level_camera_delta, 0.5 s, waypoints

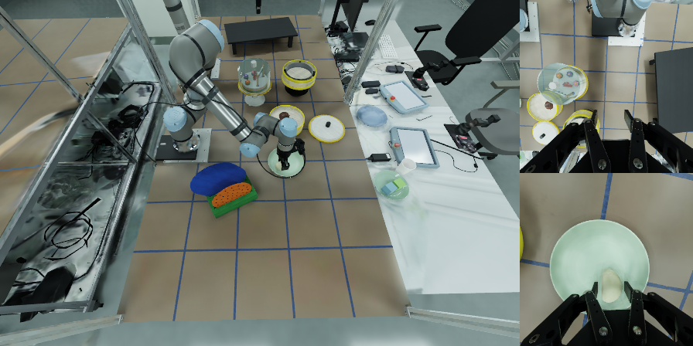R 112 961 596, 0 100 0, 22 0 -98, 58. L -15 560 1377, -1 100 0, -7 0 100, 57. Camera 998, -1 87 49, 100 1 0

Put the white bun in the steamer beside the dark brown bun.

R498511500500500500499 L500500500500500500499
